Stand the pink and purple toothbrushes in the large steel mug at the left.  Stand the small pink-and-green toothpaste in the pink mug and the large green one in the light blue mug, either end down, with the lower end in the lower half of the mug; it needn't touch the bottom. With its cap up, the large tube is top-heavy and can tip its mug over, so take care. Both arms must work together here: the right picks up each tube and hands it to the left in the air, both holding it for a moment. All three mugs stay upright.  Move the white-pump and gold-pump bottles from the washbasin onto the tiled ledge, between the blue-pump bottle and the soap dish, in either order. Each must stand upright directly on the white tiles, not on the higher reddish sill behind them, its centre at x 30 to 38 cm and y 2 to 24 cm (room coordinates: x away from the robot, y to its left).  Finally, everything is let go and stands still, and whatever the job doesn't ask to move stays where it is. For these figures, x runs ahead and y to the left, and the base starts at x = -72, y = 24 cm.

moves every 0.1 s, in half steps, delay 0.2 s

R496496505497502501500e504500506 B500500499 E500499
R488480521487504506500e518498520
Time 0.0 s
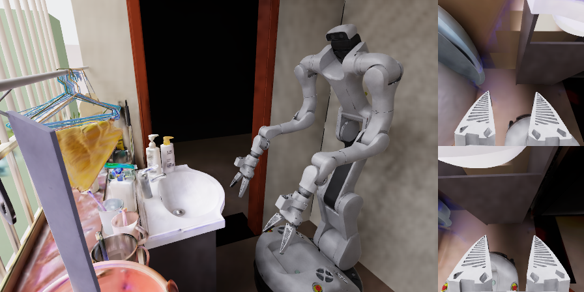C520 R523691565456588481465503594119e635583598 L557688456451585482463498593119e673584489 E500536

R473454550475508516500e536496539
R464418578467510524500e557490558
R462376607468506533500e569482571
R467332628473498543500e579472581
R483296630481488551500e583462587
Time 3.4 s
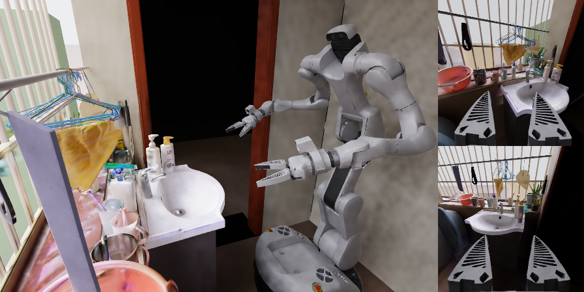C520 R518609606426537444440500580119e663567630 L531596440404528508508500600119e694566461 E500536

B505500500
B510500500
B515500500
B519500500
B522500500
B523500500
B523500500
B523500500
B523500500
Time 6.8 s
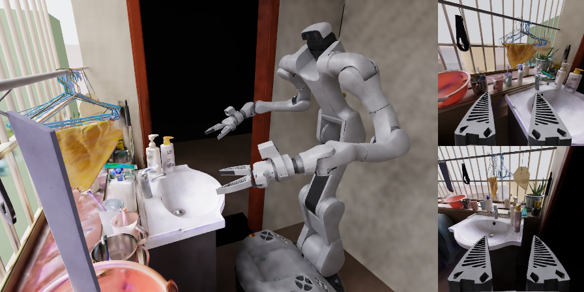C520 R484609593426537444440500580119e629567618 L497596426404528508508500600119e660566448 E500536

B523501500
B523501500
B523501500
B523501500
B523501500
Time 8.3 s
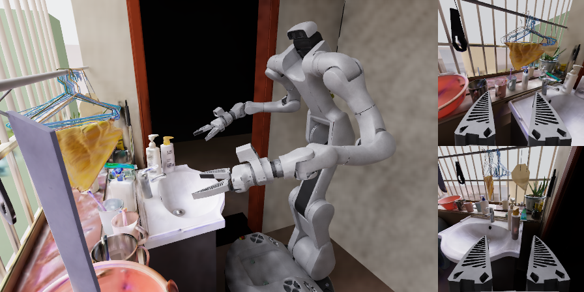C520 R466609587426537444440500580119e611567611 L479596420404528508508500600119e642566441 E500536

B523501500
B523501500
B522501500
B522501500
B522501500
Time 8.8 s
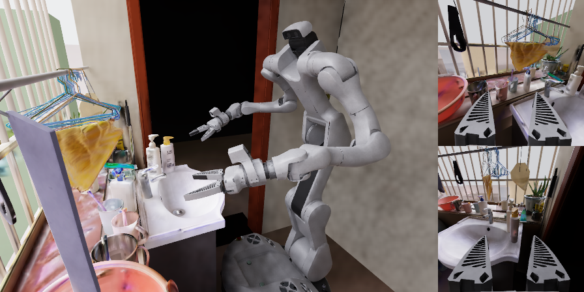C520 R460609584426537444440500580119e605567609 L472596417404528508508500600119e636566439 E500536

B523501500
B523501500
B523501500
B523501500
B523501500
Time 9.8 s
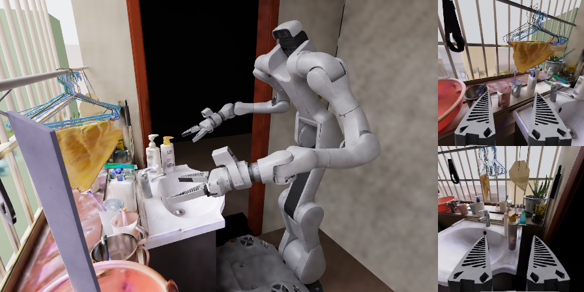C520 R449609580426537444440500580119e594567604 L461596413404528508508500600119e624566434 E500536

B523501500
B523501500
B518501500
B513501500
B508501500
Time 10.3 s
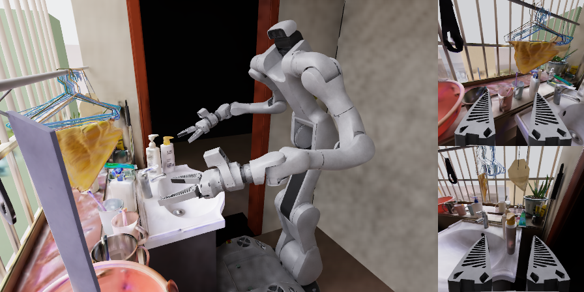C520 R443609578426537444440500580119e589567602 L455596411404528508508500600119e619566432 E500536

hold
hold
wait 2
R473516481e477514500
R414548438498500499500e427542496
R370570402e384560491
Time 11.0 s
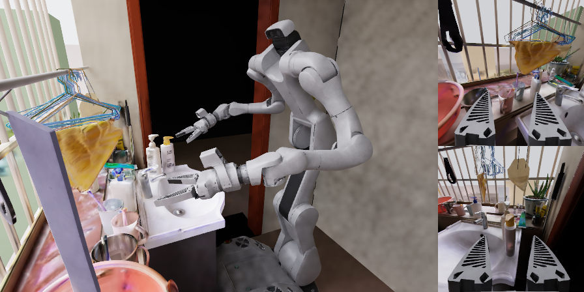C520 R440610576426537444440501580119e583569601 L454596410404528508508500600119e617566432 E500536

R381552417503498503500e395550491
R433518462e442524495
R475500493
R494498500
hold
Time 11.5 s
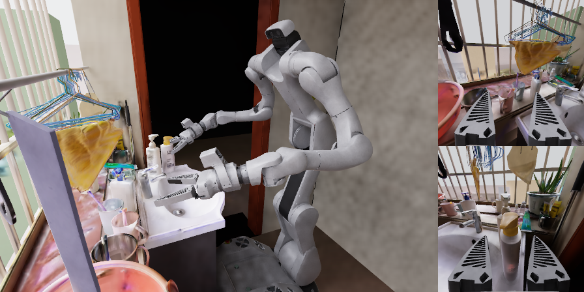C520 R421620562426537443439501579119e569577600 L454596410404528508508500600119e617566432 E500536

hold
hold
hold
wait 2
R500502500500500500460
R500502500500500500460
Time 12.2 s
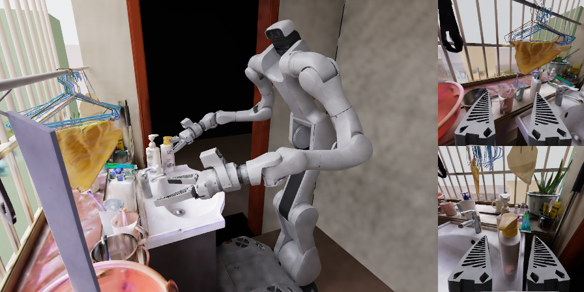C520 R421620562426537444439500579119e568577600 L454596410404528508508500600119e617566432 E500536

R500500500500500500460
R500500500500500500460
R500500500500500500467
R500500500500500500480
R500500500500500500481
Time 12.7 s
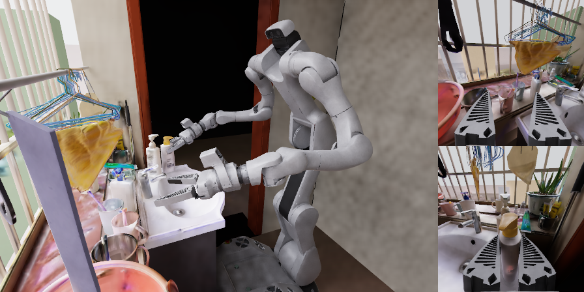C520 R421620562426537444439500579054e568576602 L454596410404528508508500600119e617566432 E500536

R500500500500500500481
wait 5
R518468481497488497490e499490525
R563406434492464493490e496468573
R586386415490456492490e495460588
R559440445497472497490e498474551
R521490484501492498490
hold
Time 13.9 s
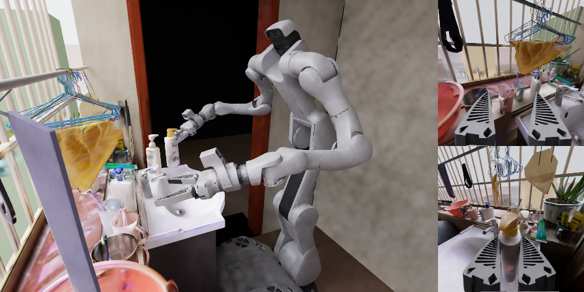C520 R432605550441537428424506564054e567573610 L454596410404528508508500600119e617566432 E500536

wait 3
R492502482e491508490
R466508436501502503490e470530461
R433498377505504508490e443552423
R405462338505506515490e419560397
R394418332505508521490e407552390
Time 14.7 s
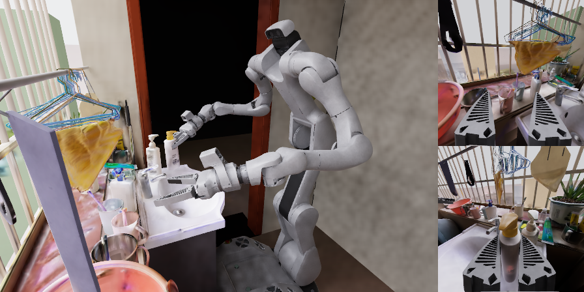C520 R428609538441539429424503565054e562575605 L454596410404528508508500600119e617566432 E500536

R404396357504508523490e415536402
R434408409502506518490e438520432
R466448464500504511490e469508469
R486482493
R496496499
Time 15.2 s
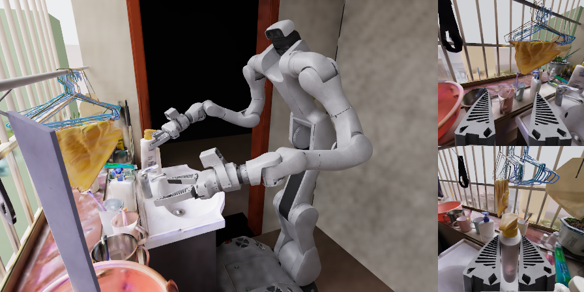C520 R410593509433533434428491569054e548584587 L454596410404528508508500600119e617566432 E500536

R497496497
R497496497
R497496497
R496496499
hold
hold
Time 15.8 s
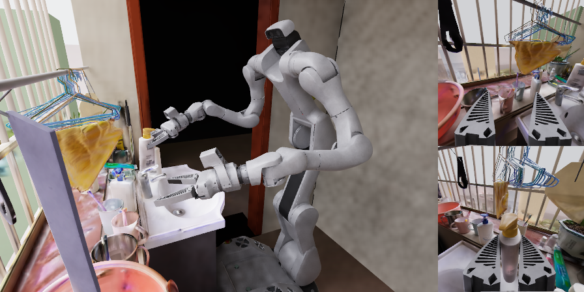C520 R410593509432533434428491569054e547584585 L454596410404528508508500600119e617566432 E500536

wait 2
R484510496499504497490e491502484
R446534480496512494490e473506447
R411558447493520489490e451506403
R399562404492520488490e435496371
R412542364493514489490e430482363
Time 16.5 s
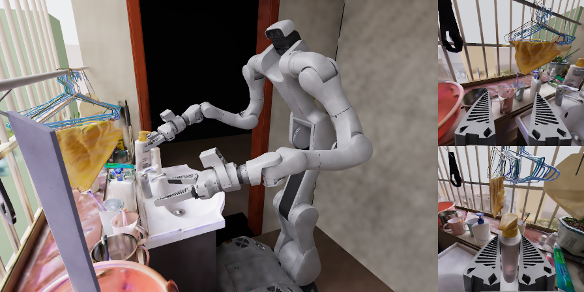C520 R401600505428535439434494575054e542584577 L454596410404528508508500600119e617566432 E500536

R437518355495508492490e439472379
R463498388e458476418
R483494449e482488463
R493494489
hold
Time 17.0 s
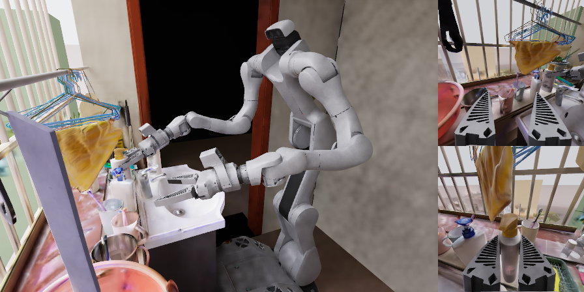C520 R388607479427537443439500579054e531581554 L454596410404528508508500600119e617566432 E500536

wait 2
R499510502e501500503
R499526502e504502501
R500534500e504502501
R501524503e504502501
R500510504
